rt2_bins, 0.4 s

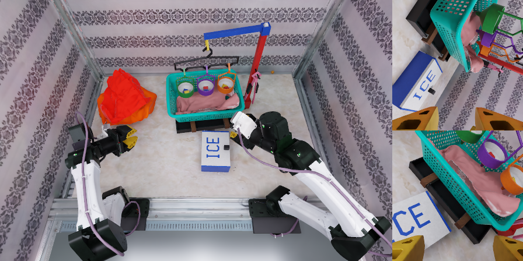R 230 -142 282, 69 49 -54, 72 -57 41, 50. L 227 242 233, 62 -68 -39, 48 -6 88, 26. Camera -164 -4 945, 50 2 -87, 0 -100 -2

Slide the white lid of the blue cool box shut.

1 128 128 128 128 128 128 119 128 128 128 128 128 128 185
